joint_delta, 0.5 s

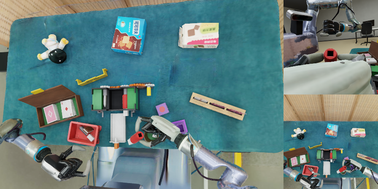R joints 28 -62 11 -98 -124 52 91, 265 -118 244, -40 91 12, 89 42 -16, 29, tips -5 96 114, -20 130 139, -25 92 89, -46 87 89, -60 89 72. L joints -60 -77 17 -74 146 103 72, 194 64 277, 36 -72 -59, -83 -54 16, 34, tips 26 93 115, 48 132 134, 43 85 81, 56 87 66, 71 88 55. Camera 342 -253 906, 10 19 -98, 1 -98 -19

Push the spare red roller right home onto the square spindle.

R544408495517512516570484t500500500m500500500 L500499499501500501500498t500500500
